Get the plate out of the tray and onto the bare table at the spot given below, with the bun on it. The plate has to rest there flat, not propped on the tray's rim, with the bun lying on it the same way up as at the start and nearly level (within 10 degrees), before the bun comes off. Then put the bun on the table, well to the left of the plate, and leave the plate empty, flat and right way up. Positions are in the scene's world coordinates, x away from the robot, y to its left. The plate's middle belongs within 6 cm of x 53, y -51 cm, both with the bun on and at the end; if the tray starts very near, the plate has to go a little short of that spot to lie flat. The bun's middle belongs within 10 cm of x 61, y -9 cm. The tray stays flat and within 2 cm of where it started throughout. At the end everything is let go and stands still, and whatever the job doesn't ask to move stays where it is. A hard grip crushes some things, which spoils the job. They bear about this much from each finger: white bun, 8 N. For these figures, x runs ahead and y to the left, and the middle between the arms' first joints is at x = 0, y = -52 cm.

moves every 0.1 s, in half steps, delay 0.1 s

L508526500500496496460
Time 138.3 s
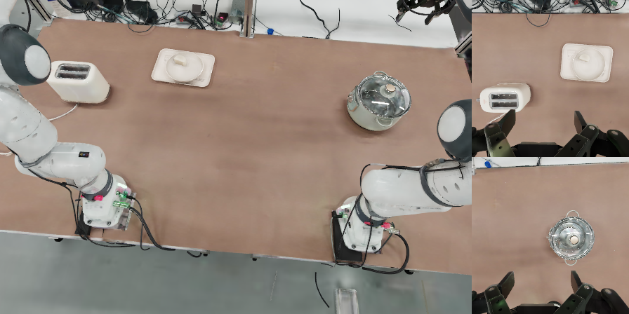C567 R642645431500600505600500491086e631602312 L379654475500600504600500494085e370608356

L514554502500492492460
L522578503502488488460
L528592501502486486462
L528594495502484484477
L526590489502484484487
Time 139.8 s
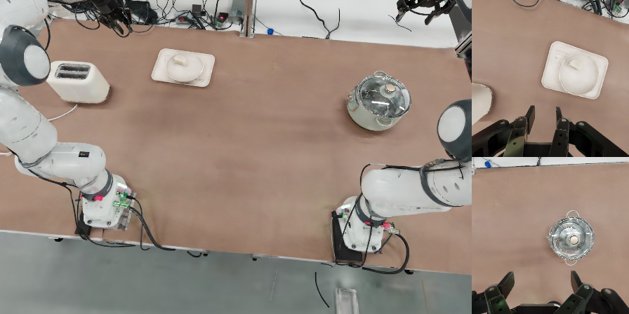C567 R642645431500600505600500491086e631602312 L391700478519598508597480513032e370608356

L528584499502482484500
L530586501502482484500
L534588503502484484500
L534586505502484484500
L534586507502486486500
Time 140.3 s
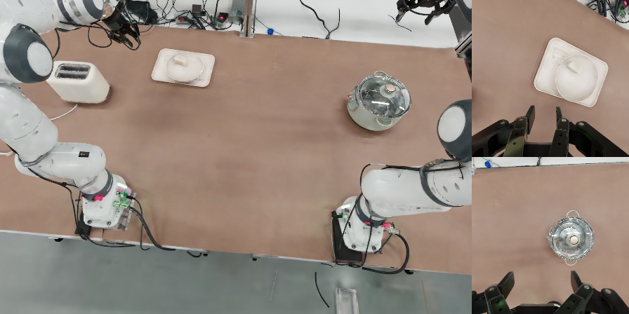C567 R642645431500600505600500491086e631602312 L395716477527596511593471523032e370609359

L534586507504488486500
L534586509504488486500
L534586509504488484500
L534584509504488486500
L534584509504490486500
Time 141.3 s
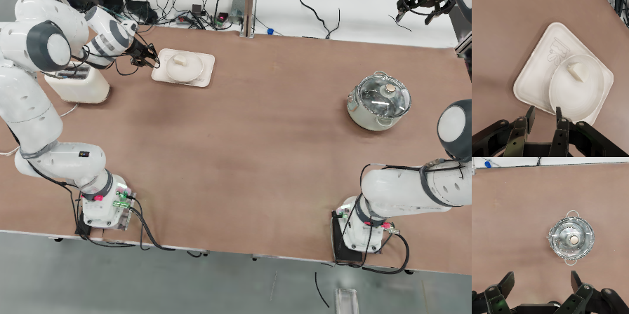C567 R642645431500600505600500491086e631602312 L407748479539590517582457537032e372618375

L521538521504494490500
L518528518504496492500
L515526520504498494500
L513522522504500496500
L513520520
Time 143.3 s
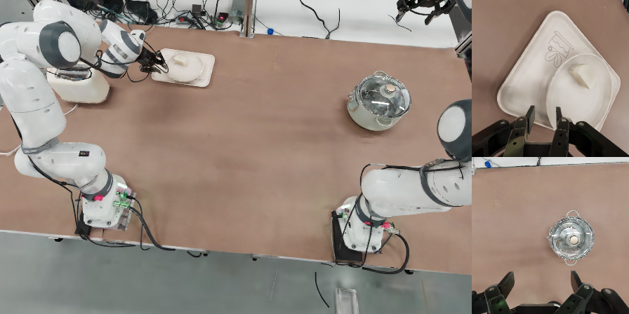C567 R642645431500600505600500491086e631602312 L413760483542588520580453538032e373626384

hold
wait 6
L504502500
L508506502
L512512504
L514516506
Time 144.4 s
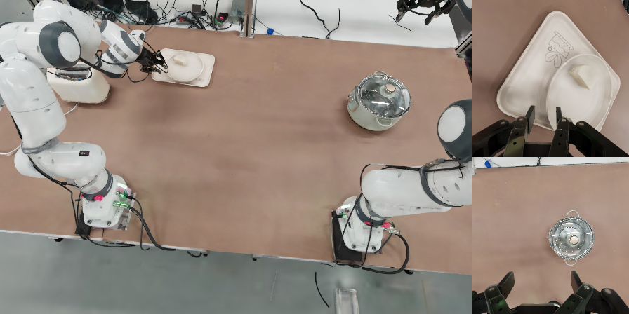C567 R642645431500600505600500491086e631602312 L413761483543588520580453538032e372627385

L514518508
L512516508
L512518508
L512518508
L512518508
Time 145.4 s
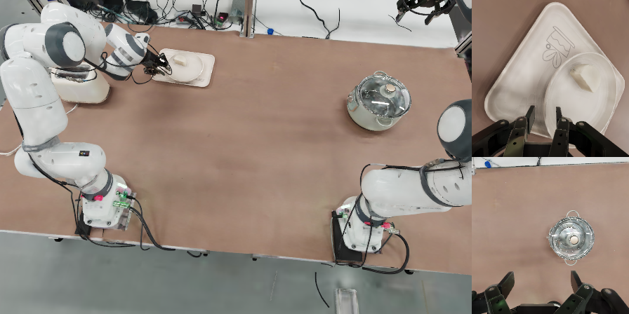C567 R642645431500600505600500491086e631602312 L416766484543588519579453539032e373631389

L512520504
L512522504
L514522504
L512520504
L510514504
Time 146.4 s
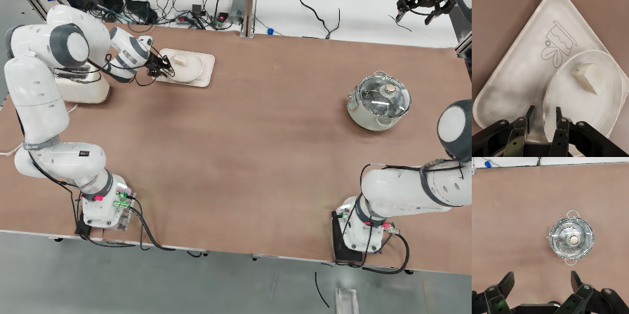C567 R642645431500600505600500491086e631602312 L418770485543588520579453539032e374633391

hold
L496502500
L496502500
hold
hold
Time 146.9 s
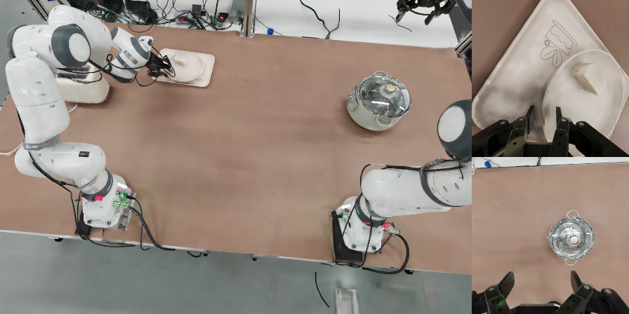C567 R642645431500600505600500491086e631602312 L418771485542588520580453538032e374634391

hold
hold
L500500500500500500468
L500500500500500500468
L500500500500498500469
L500500500500498500483
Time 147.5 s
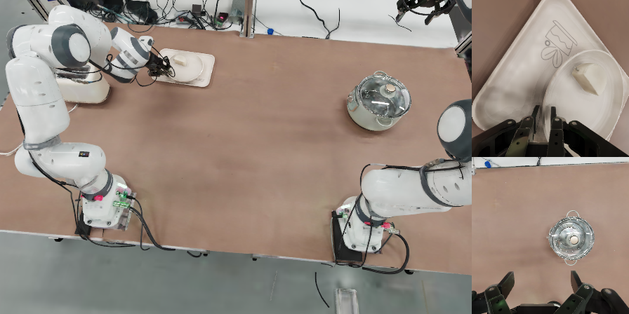C567 R642645431500600505600500491086e631602312 L418771485542588520580453538012e374634391

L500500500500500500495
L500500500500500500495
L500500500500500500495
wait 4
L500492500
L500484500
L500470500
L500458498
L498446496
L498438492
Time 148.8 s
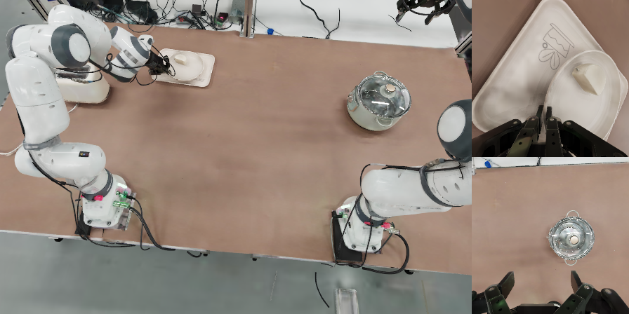C567 R642645431500600505600500491086e631602312 L419769486542588521580453538005e375633391

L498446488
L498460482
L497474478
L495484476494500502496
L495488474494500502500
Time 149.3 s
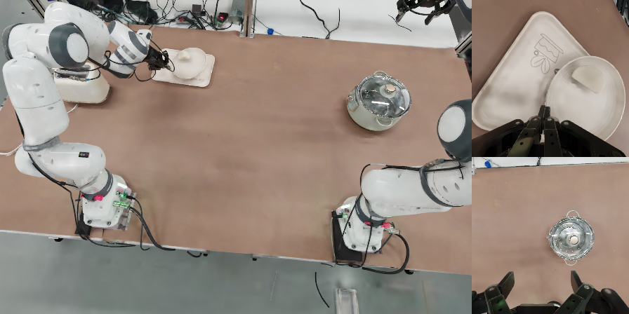C567 R642645431500600505600500491086e631602312 L419763488543587523579452537000e375630388

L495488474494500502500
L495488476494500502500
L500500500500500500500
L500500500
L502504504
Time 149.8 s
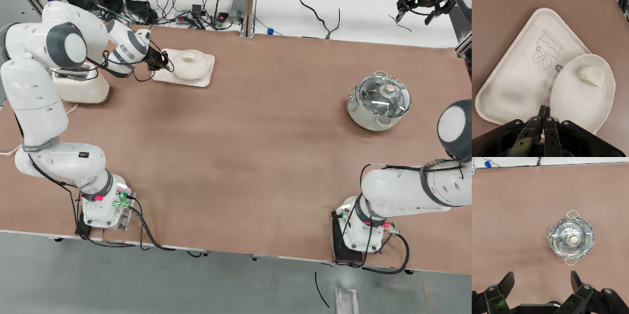C567 R642645431500600505600500491086e631602312 L419762486543588521579452539000e375629387

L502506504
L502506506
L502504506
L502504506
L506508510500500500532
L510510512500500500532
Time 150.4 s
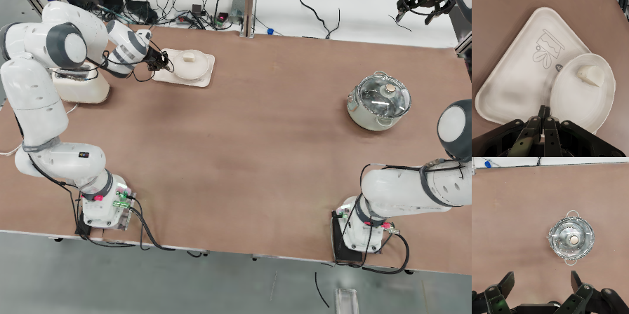C567 R642645431500600505600500491086e631602312 L419762486543588521579453539000e375629387

L512514514500500500532
L516516518500500500520
L516518518500500500508
L517520522
L519522526
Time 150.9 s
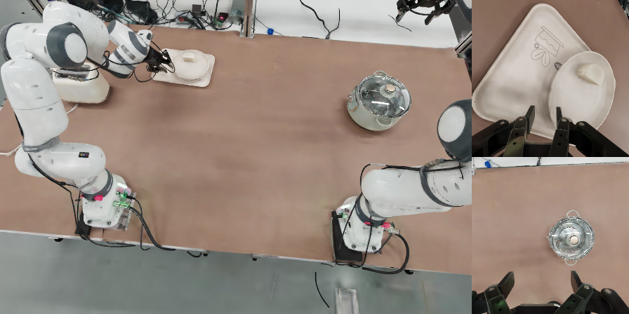C567 R642645431500600505600500491086e631602312 L420762486543588521579452538033e375629387

L519522528
L521524531
L517522528
L517524528
L515524526
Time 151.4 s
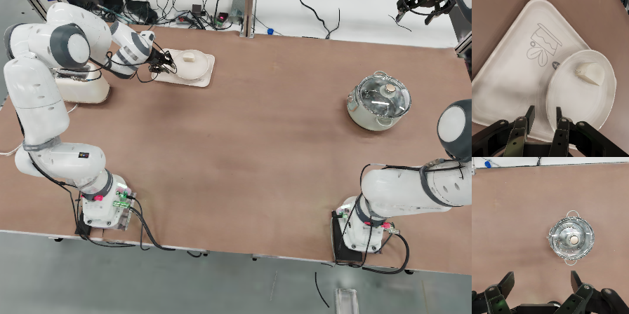C567 R642645431500600505600500491086e631602312 L422764486543588520579452538033e376631389

L515526526
L515528526
L515524526
L515526524
L515526524
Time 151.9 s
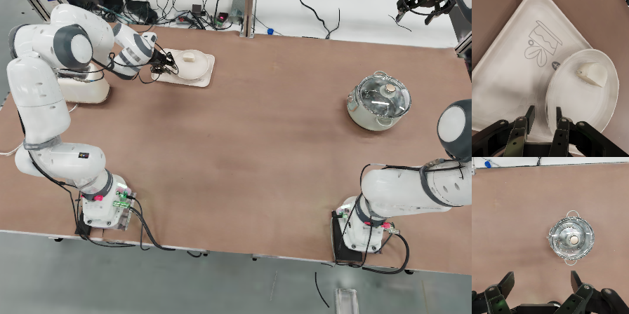C567 R642645431500600505600500491086e631602312 L424767487543588520579452538033e377633390

L515528522
L515530522
L513526522
L511522522
L509516522
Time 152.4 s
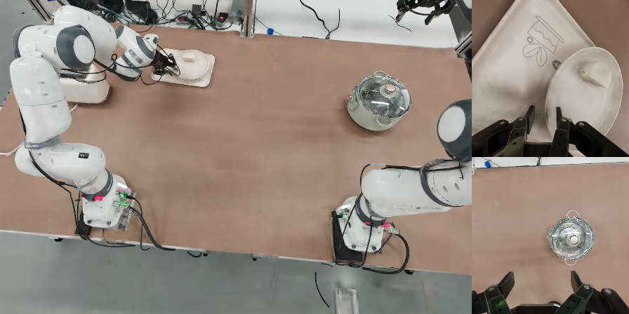C567 R642645431500600505600500491086e631602312 L425770487543588520579453538033e377635392

L507512522
L507512522
L507512520
L506512518
L504510514
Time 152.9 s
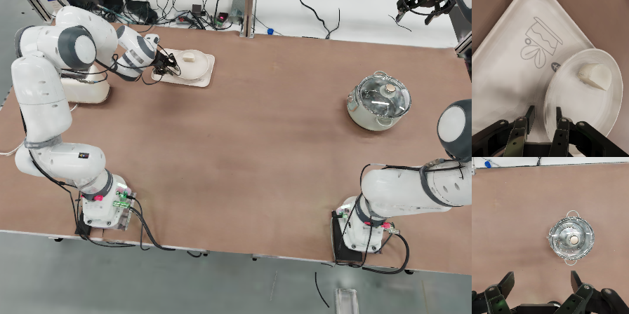C567 R642645431500600505600500491086e631602312 L425770488543588521579452538033e377636393

L502506508
L500500500
hold
hold
hold
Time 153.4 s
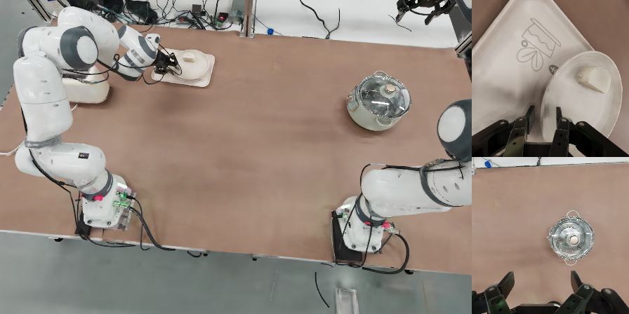C567 R642645431500600505600500491086e631602312 L426771490543588521579452538033e378637393

hold
L498500498
L498500498500500500468
L498500498500500500468
L496500498500500500468
L496500498500500500482
L498500498500500500494
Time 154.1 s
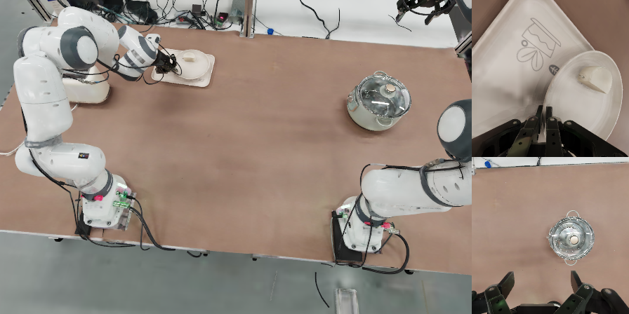C567 R642645431500600505600500491086e631602312 L426771490543588521579452539006e378637393

L498500498500500500494
L498500498500500500494
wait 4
L498492498
L498484498
L498470498
L498456498
L498446496
L498440492
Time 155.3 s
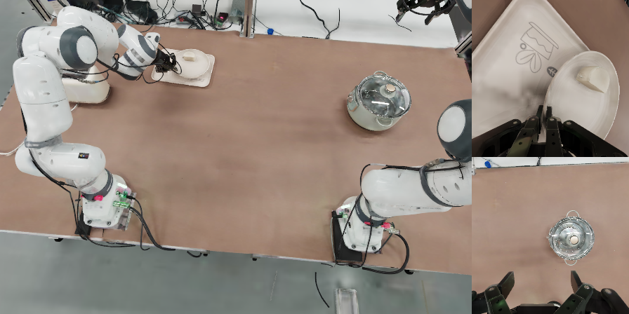C567 R642645431500600505600500491086e631602312 L426769491543588522579452538005e378636393

L500452486
L502462482
L503474480
L503482480
L503484480
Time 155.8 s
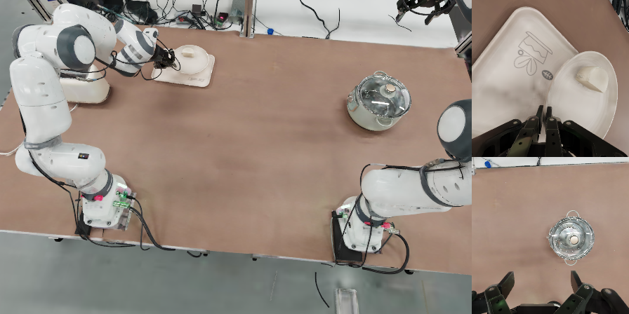C567 R642645431500600505600500491086e631602312 L426764492543587523579452538005e378634391

L504484482
L502482486
L502486490
L500492494
hold
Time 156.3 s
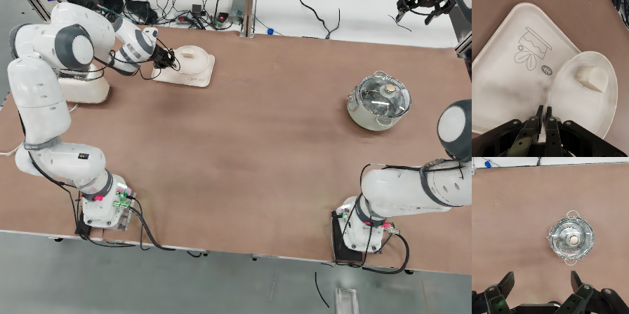C567 R642645431500600505600500491086e631602312 L426762490543588521579452539005e378632389

hold
L500504502
L502504504
L502502504
L502502504
L502502504
L502502504
L502502504
L502502504
L502502504
L502502504
L500502506
L500502506
L500502506
L500502506
L514502494
L526502485
L545502467502498498496
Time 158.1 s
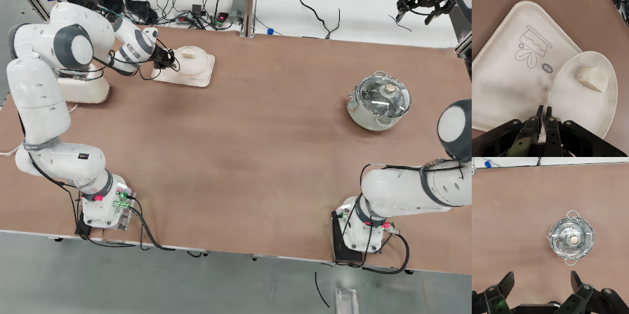C567 R642645431500600505600500491086e631602312 L426762489543588521579452538005e378631389

L559502453
L568500440504494498496
L568500430504492496496
L566496426504492496496
L562492422504492498496
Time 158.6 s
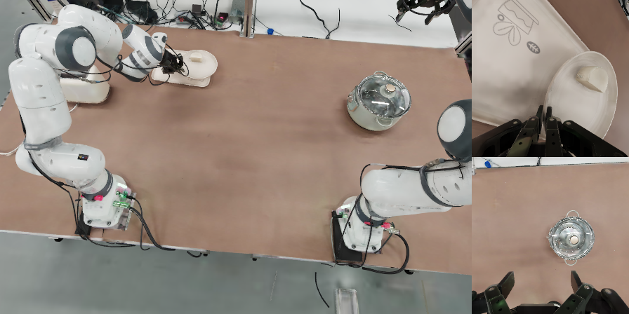C567 R642645431500600505600500491086e631602312 L438763483544587522578451539005e381631388

L558488421504494498496
L556486421504496498496
L556484421506496498496
L554484421506498500496
L552484421506498500496
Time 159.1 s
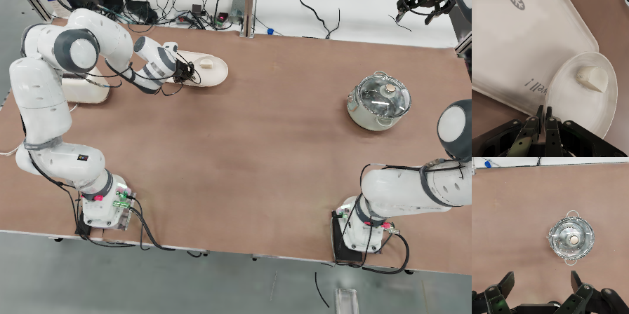C567 R642645431500600505600500491086e631602312 L453764471545586525575449541005e385630387

L550488421
L550490423504498500496
L550494425504498500496
L550498427504496500496
L550502429
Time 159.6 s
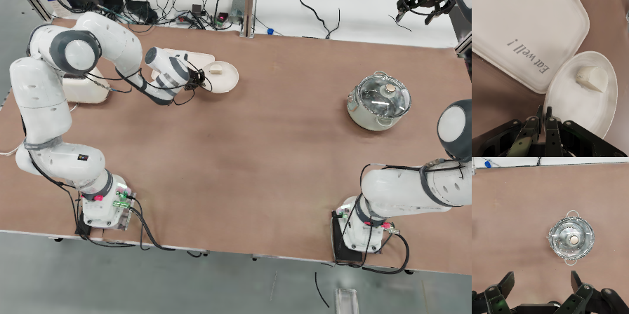C567 R642645431500600505600500491086e631602312 L466762459545584528573446542005e387630386

L548504429
L548506431
L550502431
L552500429
L552504431
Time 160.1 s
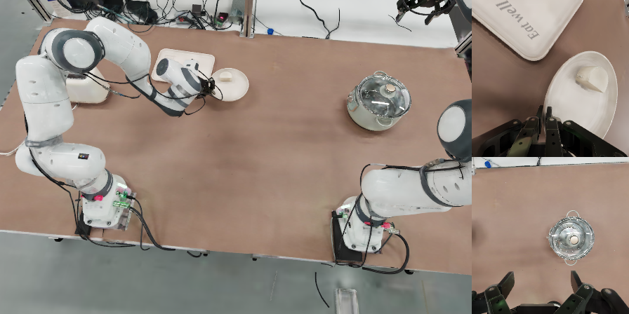C567 R642645431500600505600500491086e631602312 L478763448546584529573445541005e389635389

L548508437
L537510449
L521520469
L510526484e518518506
L504528494e514518508
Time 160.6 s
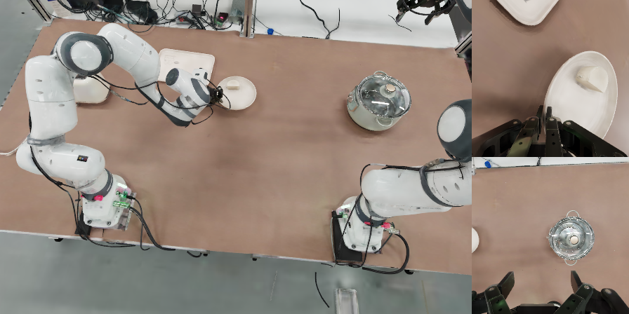C567 R642645431500600505600500491086e631602312 L487765438545584529573446541005e394638390

L500526496
L496522492
L496518492
L496514494
L496512496e512504498
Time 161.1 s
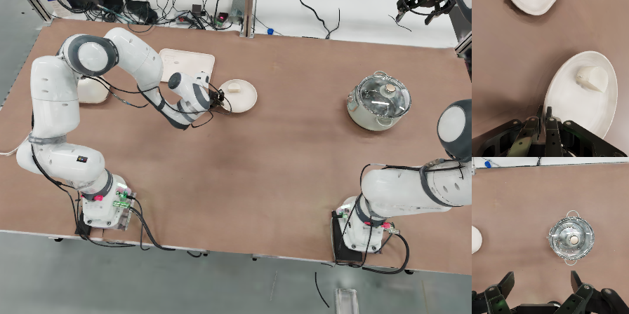C567 R642645431500600505600500491086e631602312 L488770438546584528573446543005e396642392

L496512496e512502496
L494508496
L492502492
L492498490
L490498490
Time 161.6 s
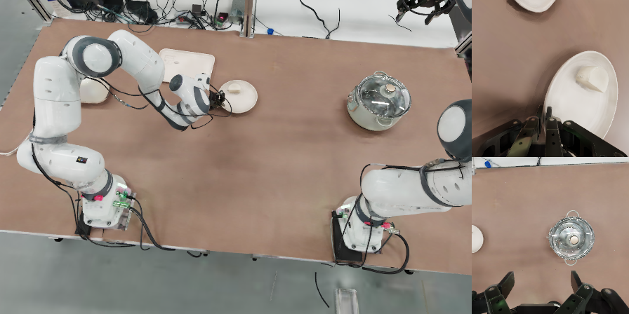C567 R642645431500600505600500491086e631602312 L489772439546584529572446543005e397643392

L490498490
L490498490
L490498490
L490498490
L490498492
L490498492
L492498494
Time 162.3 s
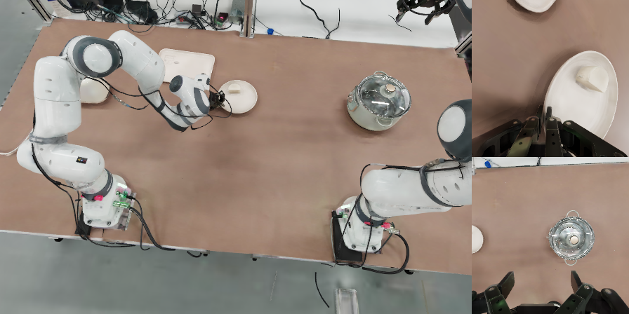C567 R642645431500600505600500491086e631602312 L489772438545584530573446542005e397643392

L492498496
L494498498
hold
hold
hold
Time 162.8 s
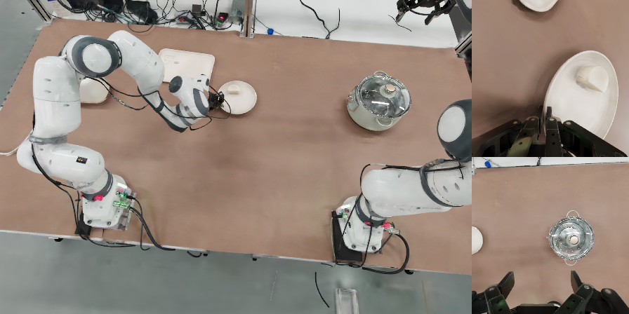C567 R642645431500600505600500491086e631602312 L488772437545584530573446542005e397642392

hold
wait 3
L500498502502500500540
L500498502500500500540
L494482496500500500540
L488466492500500500538
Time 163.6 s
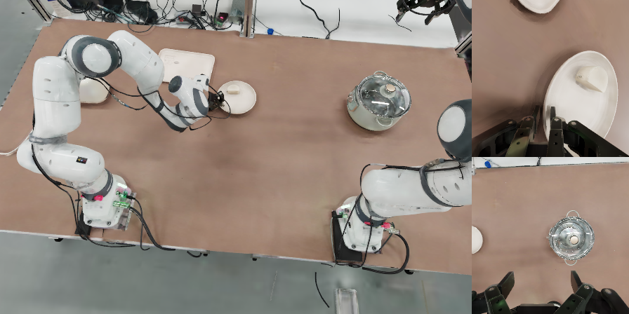C567 R642645431500600505600500491086e631602312 L487772437544584530573446542022e397641391

L486446486496494500526
L486432482492488502514
L496426488486476506500e590392332
L504442490488476508500e619404313
L518440496490476508500e625422301
